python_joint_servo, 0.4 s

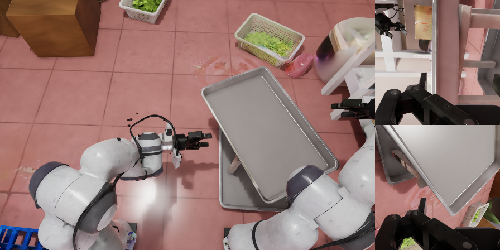R joints -3 7 -50 -91 44 79 -46, 478 -584 481, 34 57 -75, -1 80 60, 88. L joints -42 0 16 -147 -119 110 60, 402 -112 292, 15 -99 -5, -2 4 -100, 88. Camera -11 -3 1259, 45 0 -89, 5 -100 3
right.servo_j([-0.059, 0.125, -0.867, -1.585, 0.771, 1.387, -0.812])
right.gripper.move(0.088)
left.servo_j([-0.737, 0.003, 0.280, -2.572, -2.073, 1.926, 1.050])
left.gripper.move(0.088)

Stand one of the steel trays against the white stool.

right.servo_j([-0.105, 0.178, -0.869, -1.530, 0.832, 1.324, -0.846])
left.servo_j([-0.747, 0.036, 0.267, -2.569, -2.139, 1.878, 1.102])
